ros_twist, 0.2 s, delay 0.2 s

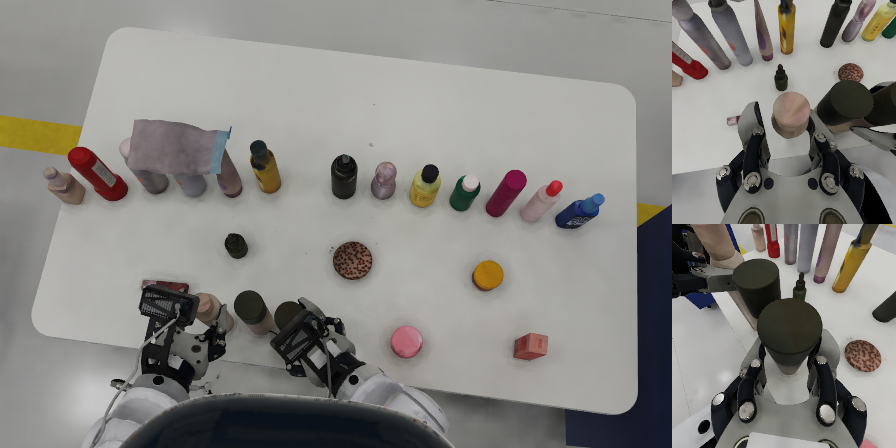R 353 64 106, 61 69 -40, 75 -67 0, 57. L 364 184 139, 85 -17 -51, -20 -98 0, 53. Camera 207 -14 1067, 30 2 -95, 6 -100 0

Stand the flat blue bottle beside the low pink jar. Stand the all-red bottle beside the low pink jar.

right_twist: {linear: {x: -0.076, y: -0.095, z: 0.054}, angular: {x: 0.00, y: 0.00, z: -0.02}}
right_gripper: {position: 0.057}
left_twist: {linear: {x: -0.107, y: 0.031, z: 0.066}, angular: {x: 0.00, y: 0.00, z: 0.00}}
left_gripper: {position: 0.055}
